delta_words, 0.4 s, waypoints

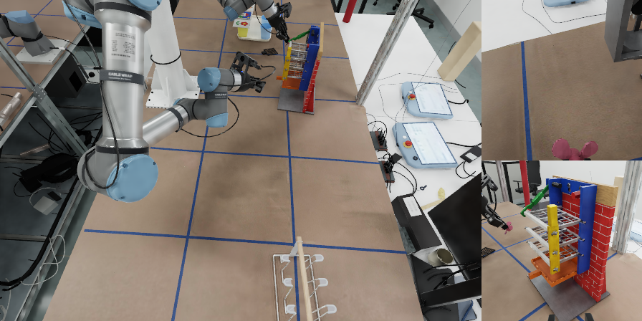R 88 696 885, 61 50 61, 70 0 -71, 32. L 271 813 1410, 59 81 -1, -24 16 -96, 18. Camera 972, 1 82 58, 100 -1 0

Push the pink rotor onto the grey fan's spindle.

R right 0 tipaway 0 open 1 L right 10 up 55 near 80 tipnear 7 cw 6 tipright 41 close 18
